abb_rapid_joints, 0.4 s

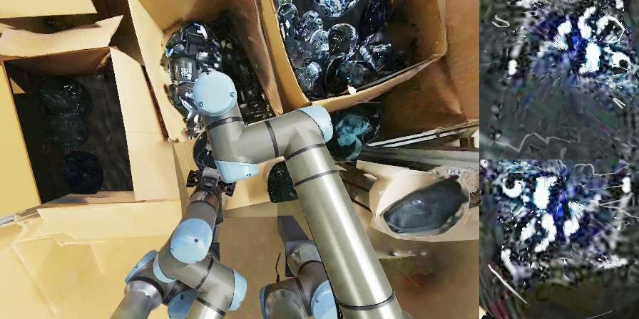R joints 106 -62 86 -106 -87 30, 549 92 443, -17 2 -99, 24 97 -2, 88. L joints 54 -101 142 -147 -84 160, 406 128 444, 30 -8 -95, -24 -97 0, 88. Camera 530 49 1089, -13 -1 -99, -3 -100 1
T_ROB_R: MoveAbsJ [105.9,-62.2,86.2,-105.8,-86.7,30.1], vmax, fine, tool0;
T_ROB_R: g_MoveTo 87.6;
T_ROB_L: MoveAbsJ [54.0,-101.2,141.8,-147.3,-83.6,159.7], vmax, fine, tool0;
T_ROB_L: g_MoveTo 87.6;

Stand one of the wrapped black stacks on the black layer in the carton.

T_ROB_R: MoveAbsJ [105.7,-62.6,86.6,-105.9,-86.1,34.0], vmax, fine, tool0;
T_ROB_L: MoveAbsJ [56.6,-100.9,141.5,-148.1,-85.1,165.9], vmax, fine, tool0;
